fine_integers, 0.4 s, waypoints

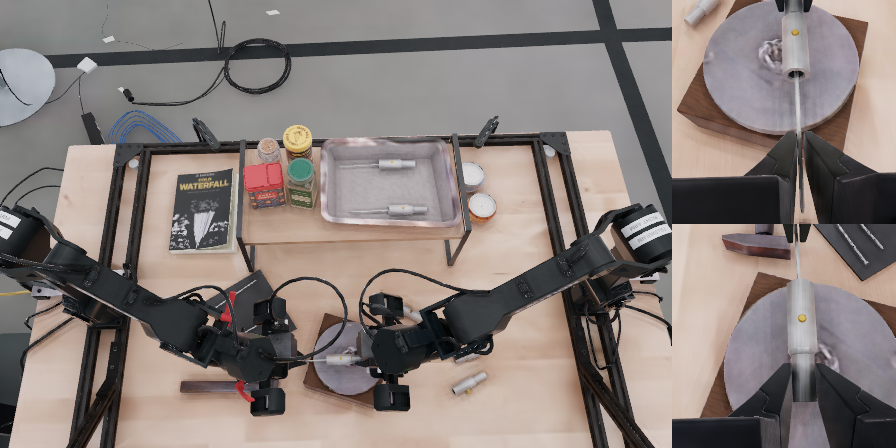R -116 -16 97, 1 61 -79, 100 -1 1, 12. L -117 91 93, 1 -68 -74, -100 0 -1, 4. Camera -296 31 1046, 42 -1 -91, -3 -100 0
-11634,-1640,9717,-18519,-18490,-6388,1179,-11658,9086,9266,17924,-17920,7073,382

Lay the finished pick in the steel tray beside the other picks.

-11418,-2189,10111,-18530,-18432,-6455,0,-11497,9929,9744,17839,-17904,7187,1736
